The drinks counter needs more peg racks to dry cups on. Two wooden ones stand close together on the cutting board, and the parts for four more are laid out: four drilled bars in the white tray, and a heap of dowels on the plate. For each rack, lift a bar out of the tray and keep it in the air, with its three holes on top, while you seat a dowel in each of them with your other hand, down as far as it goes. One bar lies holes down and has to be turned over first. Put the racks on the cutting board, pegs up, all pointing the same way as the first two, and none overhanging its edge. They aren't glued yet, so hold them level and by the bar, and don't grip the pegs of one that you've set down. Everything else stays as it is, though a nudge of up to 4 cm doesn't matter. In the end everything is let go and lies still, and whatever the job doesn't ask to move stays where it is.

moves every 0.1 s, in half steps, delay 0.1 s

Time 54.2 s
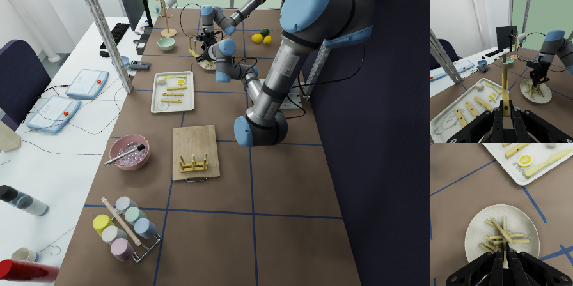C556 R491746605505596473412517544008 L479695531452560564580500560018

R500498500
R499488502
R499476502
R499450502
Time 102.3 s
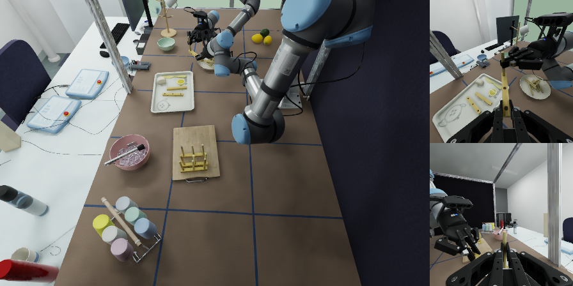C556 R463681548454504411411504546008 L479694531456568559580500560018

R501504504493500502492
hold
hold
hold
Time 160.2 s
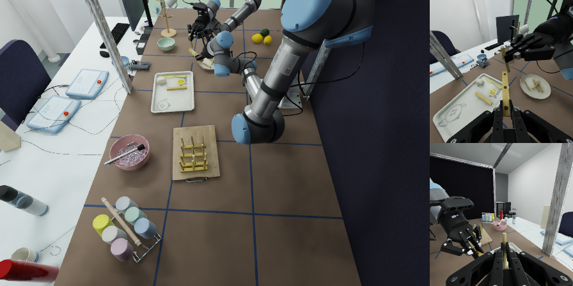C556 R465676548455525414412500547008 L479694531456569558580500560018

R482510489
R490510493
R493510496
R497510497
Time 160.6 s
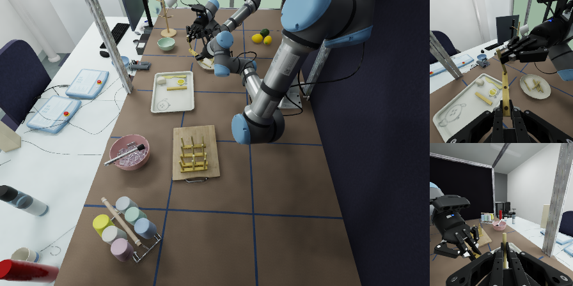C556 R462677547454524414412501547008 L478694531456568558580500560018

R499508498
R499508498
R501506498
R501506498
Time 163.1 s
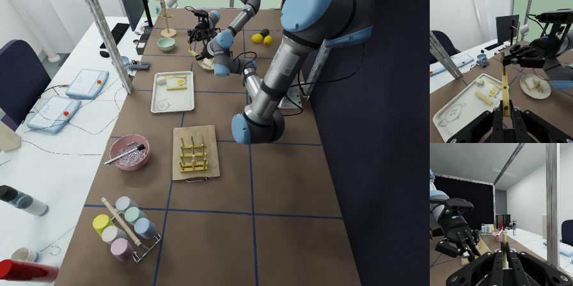C556 R463680549453502412412503547008 L479694531456569558580500560018

R502504507488500505493
R501504504493500502493
R501502502
hold
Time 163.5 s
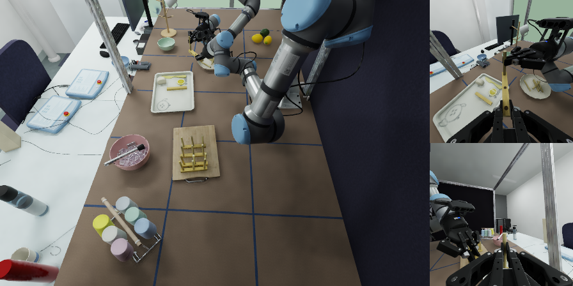C556 R464680550453495412412503547008 L478694531456569558580500560018

hold
hold
hold
R500500500500500500514
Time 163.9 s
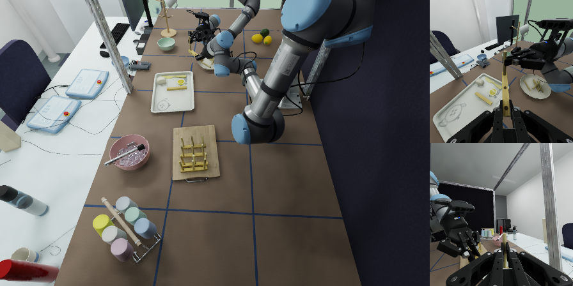C556 R464680550453495412412504547008 L478694531456569558580500560018

R500502500500500500509
R500502500500500500509
R500502500500500500509
hold
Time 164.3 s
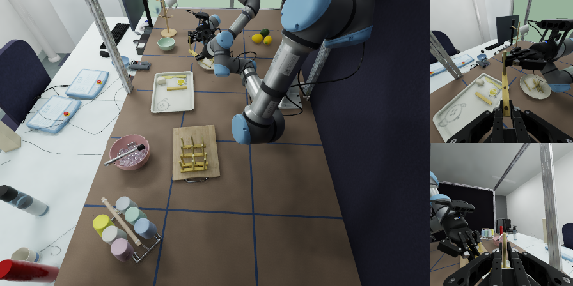C556 R464680550453495412412504547016 L478694531456569558580500560018

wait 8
R504500507
R508500515
R518502537
R529502557
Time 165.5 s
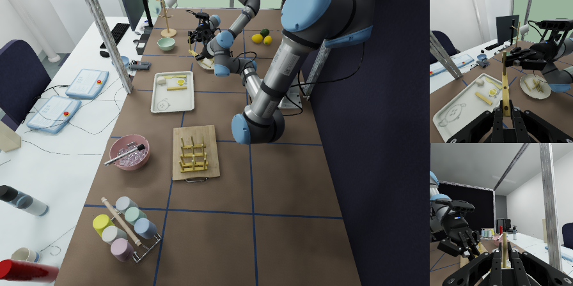C556 R464680550453495412412504547017 L478694531456569558580500560018

R539514580512494503500
R546526599522486504500
R543544602541474508500
R538558599557466512500
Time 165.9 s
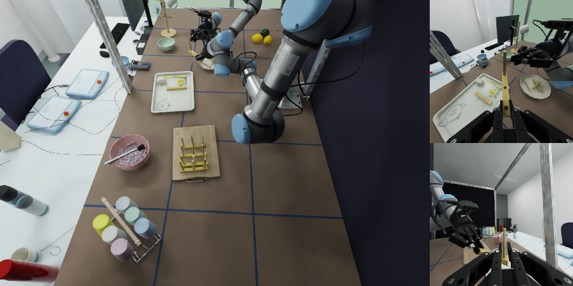C556 R468682559455498411411501545017 L478694531456569558580500560018

R531570593569458514500
R527578587575454516500
R525580586579452515500
R523582586579450515500
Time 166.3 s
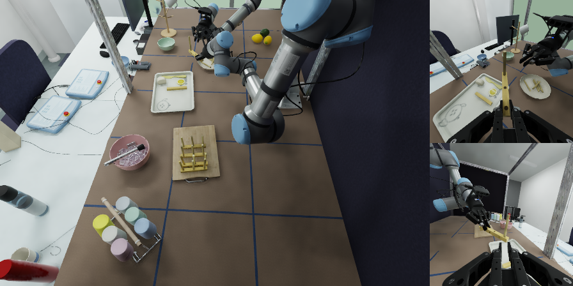C556 R472690569470520407405486528017 L478694531456569558580500560018

R522582588579450515500
R522580588579450515500
R522580588579450515500
R522578588579450515500
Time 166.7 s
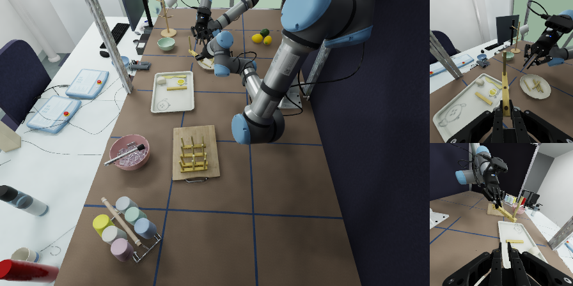C556 R475701579486550414403474501017 L478694531456569558580500560018

R521568577569456512500
R520558568560462509500
R518548559552466509500
R516544553546470507500
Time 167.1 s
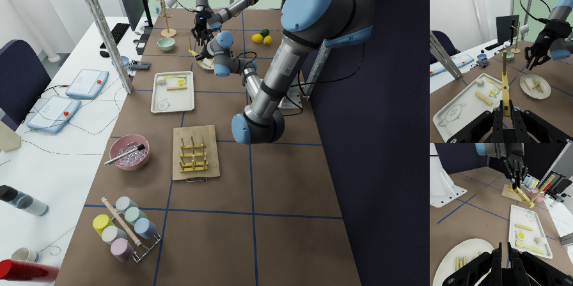C556 R477710588497573432407472475017 L478694531456569558580500560018

R516550559554466509500
R518560568561462512500
R519568577569456514500
R522576581575452514500
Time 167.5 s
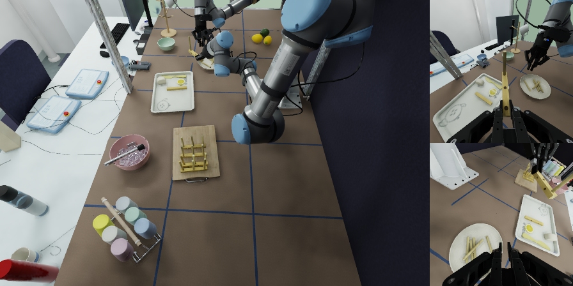C556 R478716594501586449413476457017 L478694531456569558580500560018

R524572582573454513500
R523568580571456513500
R521558571562462510500
R516548559554466509500
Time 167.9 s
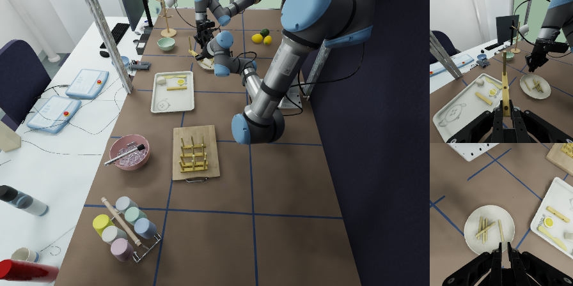C556 R480725604502597478424487436017 L478694531456569558580500560018

R512534543540474506500
R509524532530482505500
R505514520518488503500
R503508511510494501500
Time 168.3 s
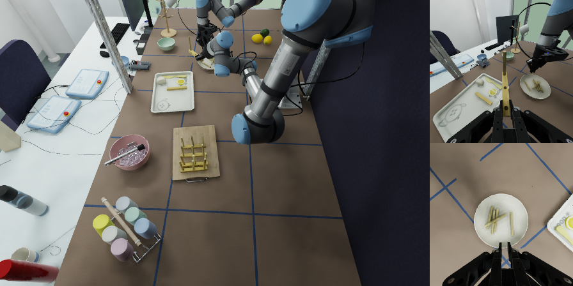C556 R482730610501600497433498426017 L478694531456569558580500560018

R503504505506496502500
hold
hold
hold
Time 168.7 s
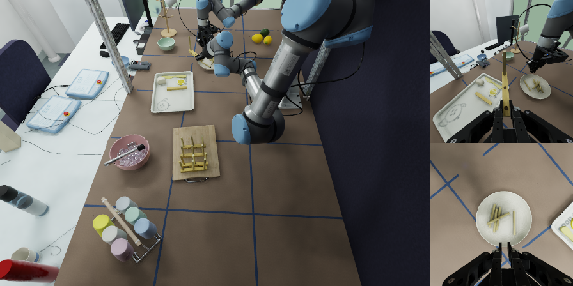C556 R482731611500600500434500425017 L478694531456569558580500560018

hold
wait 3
R502506492
R505514483 L500500500501500502490
R509528463 L500502500
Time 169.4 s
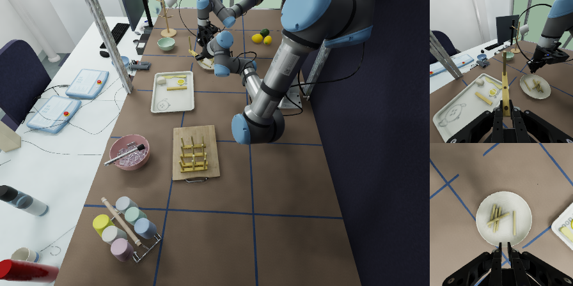C556 R482731610500600500435500424017 L478694531456569558580500560018

R511538447501500502500 L499502502505500504490
R516554425 L502506501
R520566410503500503500 L502506501505502504490
R520572412 L502506501
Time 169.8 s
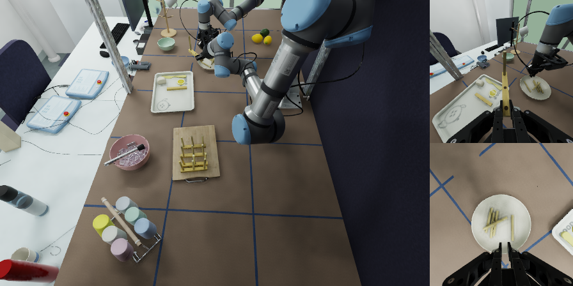C556 R484735605499600501435500424017 L478694531455567559580500560018

R519574420 L500504500
R513568441 L500504500
R509560463
R504550478
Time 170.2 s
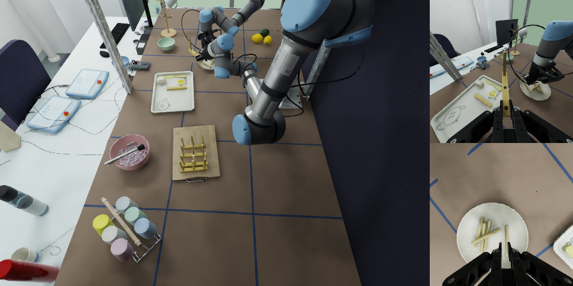C556 R486743596499600502435500424017 L479695532455566561580500559018

R501544490
R499538496
R499534498
R499528498
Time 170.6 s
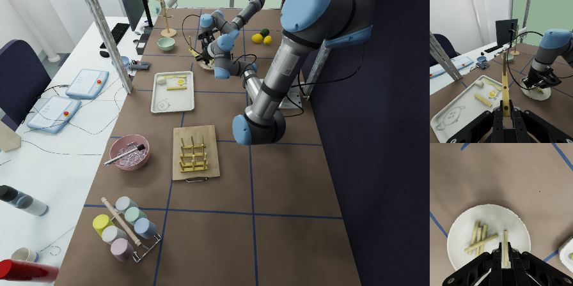C556 R487749594499600502435501424017 L478695532455566561581500559018

R499522498
R499516498
R499510498
R498506499
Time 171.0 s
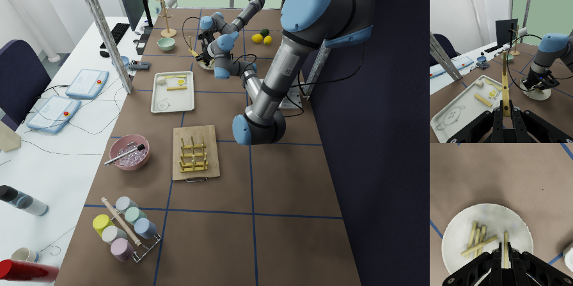C556 R487752594499600502435501424017 L478695532455566561581500559018

R498502499
hold
hold
hold
R499500498499500502484
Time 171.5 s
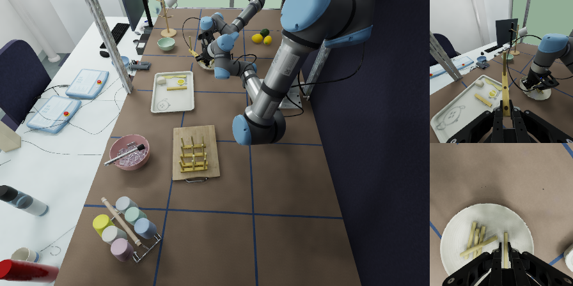C556 R487752594499600502435500424017 L479695531455566561581500559018

R501500498499500502484
R501500498499500502484
hold
R502500501500500500493
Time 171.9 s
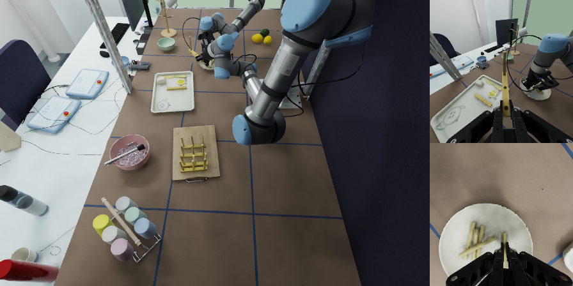C556 R486752593498600502435500424008 L479695531455566561581500559018

R502500501500500500493
R502498501500500500493
hold
R500486500
R500476500
R500450500
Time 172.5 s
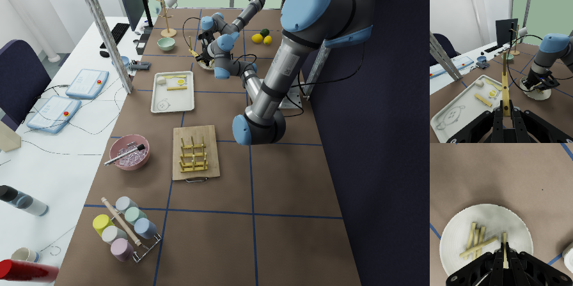C556 R487752593498600502435500424008 L479695531455566561581500559018

R498426501
R496394493490508497493
R495368482480516496493
R494358465464530494493
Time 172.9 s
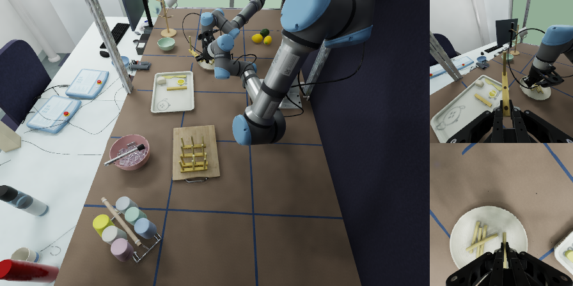C556 R487744593498600500434499425008 L479695531455566561581500559018

R494356450449542489493
R493362438439550488493
R493368431431554486493
R492372427427556487493
